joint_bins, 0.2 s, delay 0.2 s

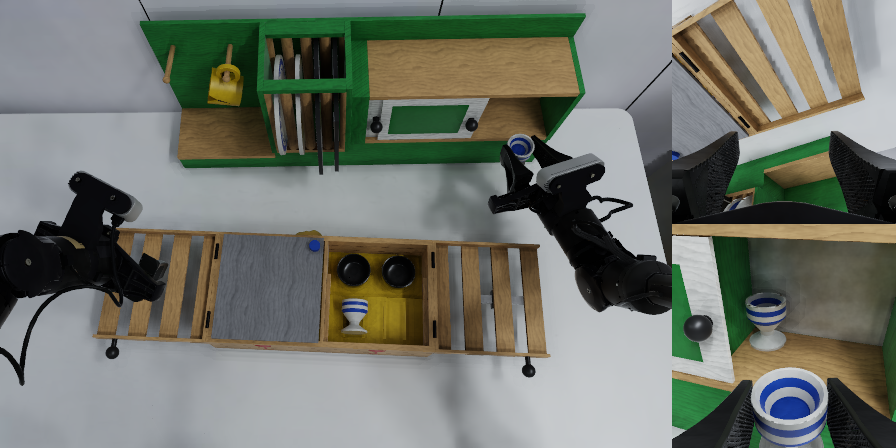R joints -8 117 -45 -26 -61 8, 485 -284 128, 95 27 -19, 27 -96 0, 38. L joints -4 89 -56 -15 42 37, 340 247 161, 32 -19 -93, 51 86 0, 70. Camera 137 -3 799, 35 -1 -94, -5 -100 0

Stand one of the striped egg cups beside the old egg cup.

128 128 128 128 128 128 68 128 128 128 128 128 128 178
